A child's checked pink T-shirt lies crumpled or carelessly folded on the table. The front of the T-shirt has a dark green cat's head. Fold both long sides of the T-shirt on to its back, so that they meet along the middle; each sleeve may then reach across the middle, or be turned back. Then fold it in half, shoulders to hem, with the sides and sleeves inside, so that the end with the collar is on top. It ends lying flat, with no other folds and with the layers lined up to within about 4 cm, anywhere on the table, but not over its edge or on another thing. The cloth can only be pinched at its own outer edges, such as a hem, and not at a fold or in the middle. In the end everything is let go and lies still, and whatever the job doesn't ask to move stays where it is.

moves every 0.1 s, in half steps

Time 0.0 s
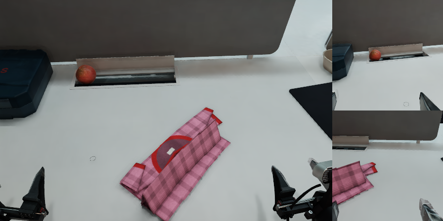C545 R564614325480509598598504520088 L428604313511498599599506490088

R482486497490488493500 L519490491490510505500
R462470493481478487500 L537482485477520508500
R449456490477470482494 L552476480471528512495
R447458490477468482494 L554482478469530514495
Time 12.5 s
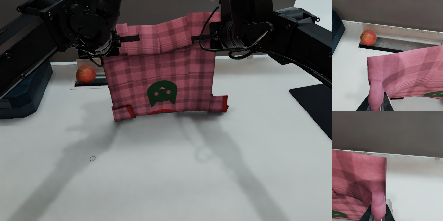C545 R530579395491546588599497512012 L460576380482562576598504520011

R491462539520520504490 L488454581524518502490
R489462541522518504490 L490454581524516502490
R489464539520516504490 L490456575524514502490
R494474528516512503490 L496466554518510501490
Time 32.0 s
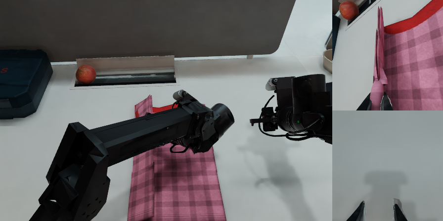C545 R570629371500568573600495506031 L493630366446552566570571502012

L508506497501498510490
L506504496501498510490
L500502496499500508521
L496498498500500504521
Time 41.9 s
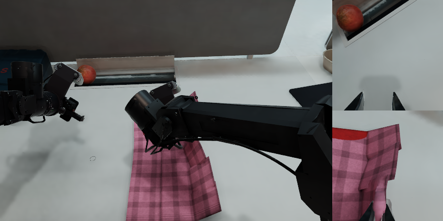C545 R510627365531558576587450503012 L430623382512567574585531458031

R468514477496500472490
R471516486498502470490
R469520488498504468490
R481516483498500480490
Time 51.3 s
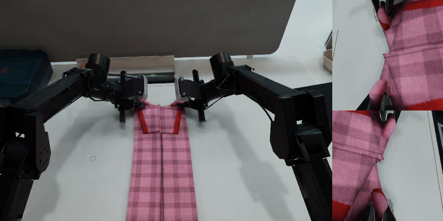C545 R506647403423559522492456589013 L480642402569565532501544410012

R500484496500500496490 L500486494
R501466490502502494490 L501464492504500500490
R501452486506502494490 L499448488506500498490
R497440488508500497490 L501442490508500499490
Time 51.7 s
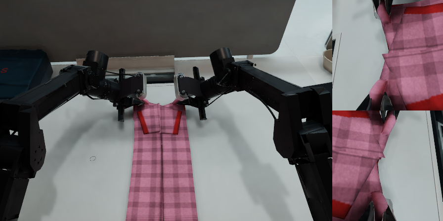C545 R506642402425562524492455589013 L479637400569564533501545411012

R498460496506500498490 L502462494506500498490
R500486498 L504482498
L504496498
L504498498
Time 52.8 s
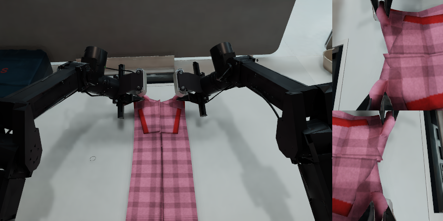C545 R506638401426562525491455589013 L480634399569564534501546411012

R503414456512502497490 L499412458512502501490
R498380444520502498490 L502384444518502499490
R494378441524502500490 L505386440520502500490
R497400432520502500490 L503406430518502501490
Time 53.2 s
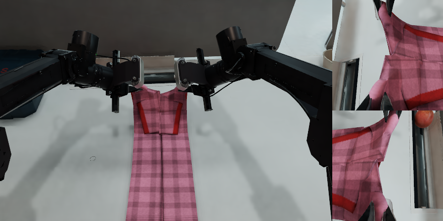C545 R506618389427561532491445583013 L480613387570560540501555416012

R502414426518504499490 L500416422518500501490
R500420416520504500490 L503422414520500502490
R499424410522504502490 L503428408522500500490
R498444418520504502490 L502452416520500500490
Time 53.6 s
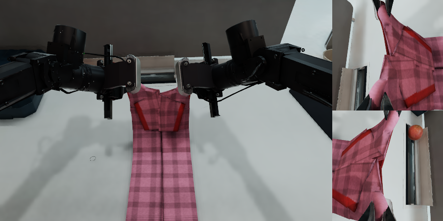C545 R507603372428557539491436576013 L480598369570555546500565424012

R499460430518504501490 L501466430518500501490
R501472438516504501490 L501478438516500501490
R501482462510504503490 L501486460510500501490
R499492460512504503490 L501498456510500501490
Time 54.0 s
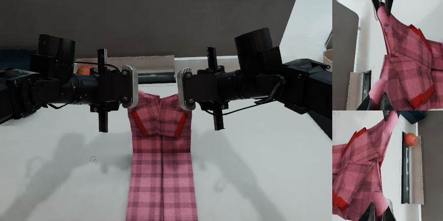C545 R507598360428553545492429570013 L481594357570551551499571430012

R500506446512504501490 L500510444512498501490
R497506430514502501490 L503512430514498501490
R497498458512502503490 L503504458512498499490
R499506462512504503490 L503512460510498499490
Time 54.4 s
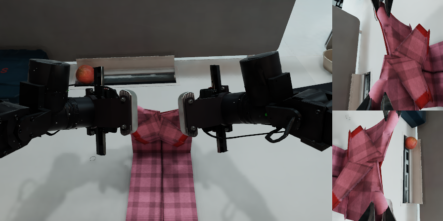C545 R507599349428551548491425566013 L481595346570547554499576435012

R500520452514506503490 L502526450510498501490
R499526436514504503490 L503532436512500501490
R499512462512504505490 L501520460510500501490
R499516466510504505490 L501526464510498501490
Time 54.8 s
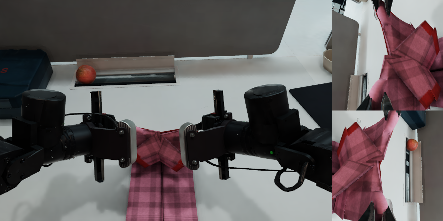C545 R508604337429547552492420560013 L481600334570544557498580440012

R499530460510504505490 L501536456510498501490
R498542446510504503490 L504548446510498501490
R498524468510504503490 L502530468508498499490
R498526474510504505490 L502532472508498499490
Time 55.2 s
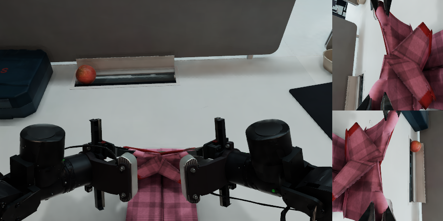C545 R508611328429544555492418556013 L482608324570541559498583444012

R496536470512504505490 L503544466508498499490
R497552456510504503490 L503560456508498501490
R498530476508504505490 L500538474508498501490
R497524484508504507490 L499528482508498499490
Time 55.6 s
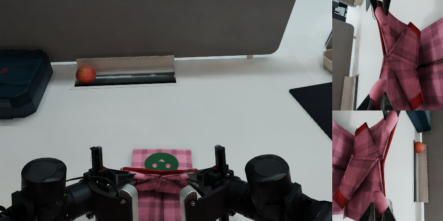C545 R508620321429542557492415552013 L482617317569539560497585448012

R497526484508504507490 L501530482508498499490
R498532478506502504490 L502538478
R497514490504504504490 L501522490
R496510496504504504490 L500518496504498498490
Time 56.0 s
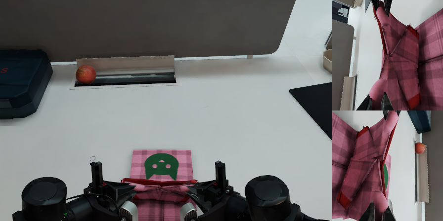C545 R508625317429539558493413550012 L482622313569537562498587450012

R496514496504504504490 L502522496
R498518494 L502524494
R498512498 L502516496502498500490
R496508498504502504490 L500516496
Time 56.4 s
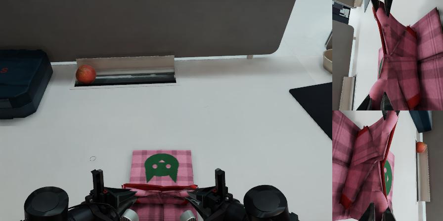C545 R509629316429539559493413549012 L482625312570536562498587452012

R496510496 L500518498502498500490
R498510496 L500518498
R498510498 L500516498
R498504500 L500510498
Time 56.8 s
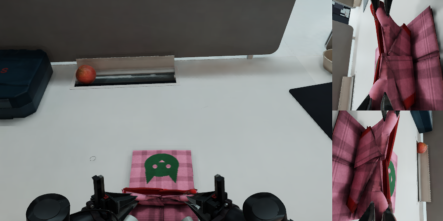C545 R508631314429538560493412548012 L482628311569536563498588452012

R498500502502502504520 L500506500502498500521
R498498502502502504520 L500504502502498500521
R498498502502502502516 L498504502500498500516
L498506502
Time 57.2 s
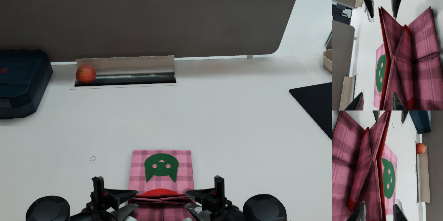C545 R508631314429537560494412547031 L482628310569534563499588453031

L498506502
L498504502
hold
hold
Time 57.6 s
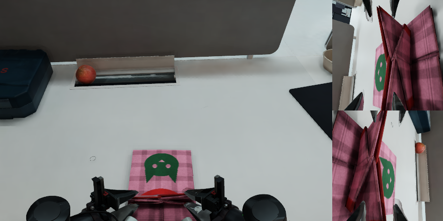C545 R508631314429536560494412547031 L482628311569535563499588453031

hold
hold
hold
hold
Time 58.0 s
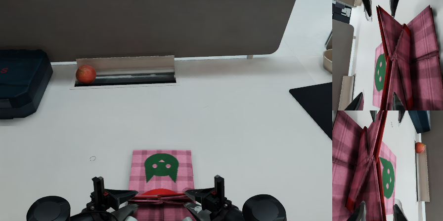C545 R508631314429536560494412547031 L482628311569535563499588453031

R530470502 L470472498
R560440505498500500500 L440442495
R572424504 L433424489
R567430495495496492500 L441426483493508508500
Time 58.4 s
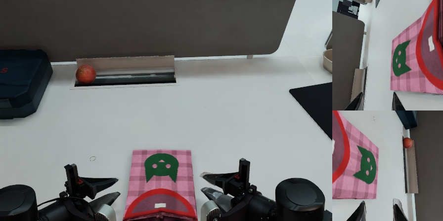C545 R518617317429532563499411545031 L472615311568532566502589455031

R557426492493494491500 L451420482493508508500
R547418492495494492500 L457414483494508506500
R527454490494494494500 L477450484494506504500
R511492491494496494500 L495488488496506502500
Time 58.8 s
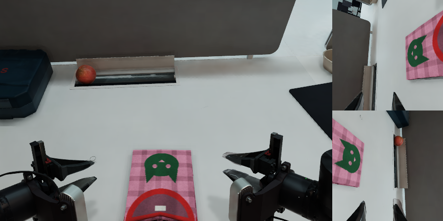C545 R525602317429533562499411545031 L464600310568533565500589455031

R501516492494496496500 L503510490496506502500
R500506496 L504502494
L504502496
L502500496
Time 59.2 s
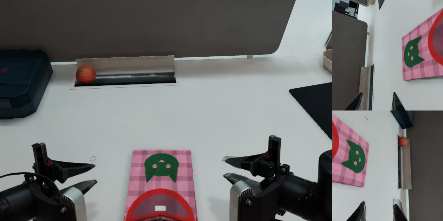C545 R525604316429536560496412548031 L465602310569535563499588453031

L502500496
hold
hold
hold
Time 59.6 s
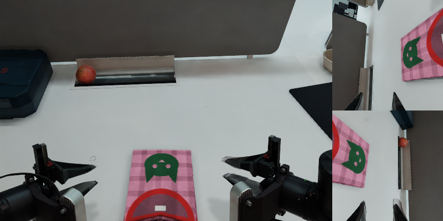C545 R525604316428536560496412547031 L465602309570535563498588453031

hold
hold
hold
hold
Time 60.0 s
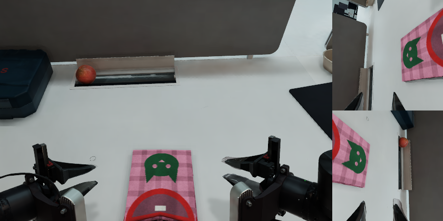C545 R525604316428536560496412548031 L465602309570535563498588453031

hold
hold
hold
hold
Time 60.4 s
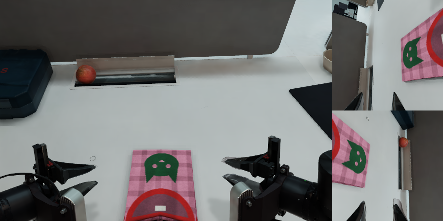C545 R525604316428536560496412548031 L465602309570535563498588453031

hold
hold
hold
hold
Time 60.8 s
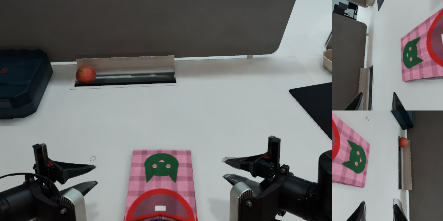C545 R525604316428536560496412548031 L465602309570535563498588453031

done
